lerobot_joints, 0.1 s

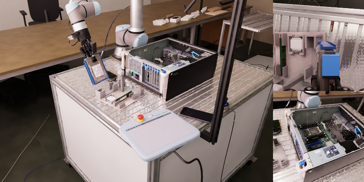R joints 2 -89 115 -112 -64 -188, 266 -434 189, 40 8 -91, -90 -15 -41, 25. Camera 1422 -1109 746, -65 57 -50, 66 76 0
{"j1.pos": 2.2, "j2.pos": -88.7, "j3.pos": 114.6, "j4.pos": -112.2, "j5.pos": -63.7, "j6.pos": -187.6, "grip.pos": 29}

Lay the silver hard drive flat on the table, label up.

{"j1.pos": -16.4, "j2.pos": -84.1, "j3.pos": 118.4, "j4.pos": -99.4, "j5.pos": -47.4, "j6.pos": -214.9, "grip.pos": 0}
